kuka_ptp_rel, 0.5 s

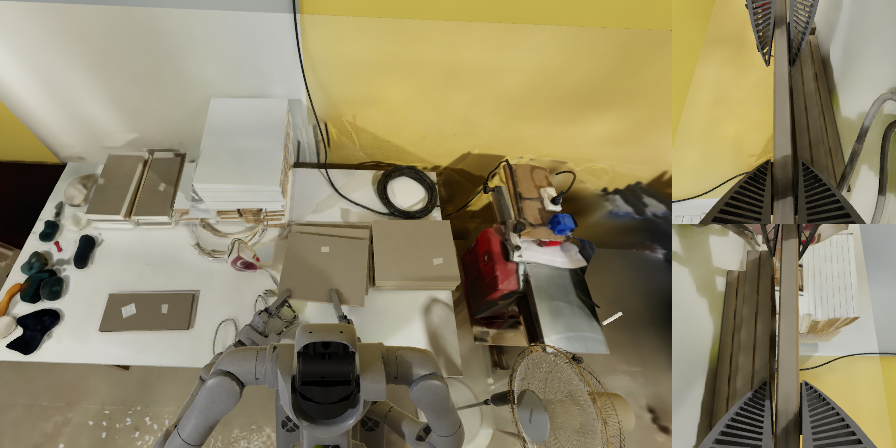R joints -90 -24 -42 -104 -84 -30 -36, 332 -15 95, 95 30 2, -2 1 100, 29. L joints 103 35 -5 -108 79 -23 34, 333 158 95, 80 -59 -9, -6 7 -100, 24. Camera -145 -12 1454, 50 -1 -86, 0 -100 1

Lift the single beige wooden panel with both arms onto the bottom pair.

R: PTP_REL {A1 -4.62, A2 -6.32, A3 3.26, A4 -9.84, A5 0.42, A6 -0.44, A7 1.54}
R: GRIP(0.0)
L: PTP_REL {A1 4.27, A2 -1.72, A3 -0.85, A4 -10.23, A5 0.09, A6 2.59, A7 -5.05}
L: GRIP(0.0)
